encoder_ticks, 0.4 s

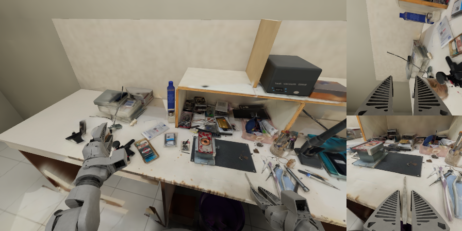R joints -115 -18 19 -137 24 -17 2, 344 -331 20, 84 4 -54, 5 -100 0, 29. L joints 93 27 11 -145 76 40 -8, 487 302 233, 98 19 -9, -7 -12 -99, 57. Base. Camera 52 25 633, 81 0 -59, 0 -100 0
734,1846,2260,495,2319,1859,2075,29,3105,2355,2170,402,2915,2503,1952,57,0,0,2048

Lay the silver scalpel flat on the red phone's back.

738,1846,2256,502,2316,1861,2075,30,3105,2355,2170,402,2915,2503,1952,59,0,0,2048
